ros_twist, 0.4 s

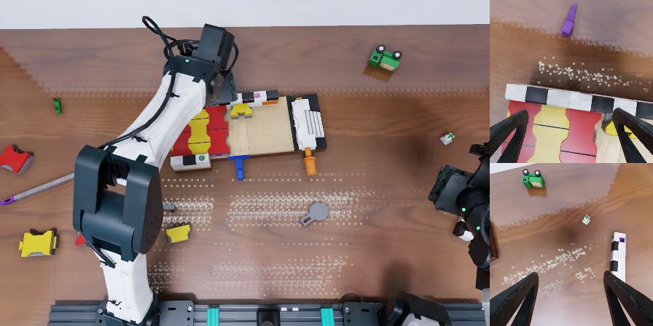R 247 -338 205, 67 -24 -70, -34 -94 1, 63. L 486 140 111, 46 14 -88, 24 -97 -2, 84. Camera 54 30 794, 35 2 -93, 0 -100 -2

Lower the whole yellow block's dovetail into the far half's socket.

right_twist: {linear: {x: 0.000, y: 0.000, z: 0.000}, angular: {x: 0.00, y: 0.00, z: 0.00}}
right_gripper: {position: 0.062}
left_twist: {linear: {x: -0.017, y: 0.148, z: 0.012}, angular: {x: -0.03, y: 0.05, z: 0.32}}
left_gripper: {position: 0.084}
